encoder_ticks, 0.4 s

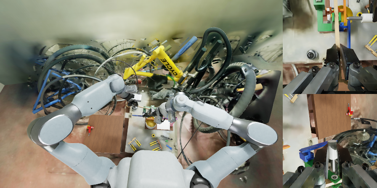R joints -122 -42 92 115 12 32 -33, 358 36 300, -6 70 -71, 2 71 70, 13. L joints 91 64 -54 -100 -85 13 57, 426 88 323, -3 -37 -93, -100 5 2, 6. Camera 79 34 1187, 46 3 -89, 5 -100 -1
663,1572,3096,3354,2182,2413,1668,13,3082,2779,1430,906,1083,2200,2700,6

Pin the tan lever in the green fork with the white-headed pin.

647,1568,3117,3339,2203,2408,1644,0,3082,2780,1430,907,1084,2198,2701,0
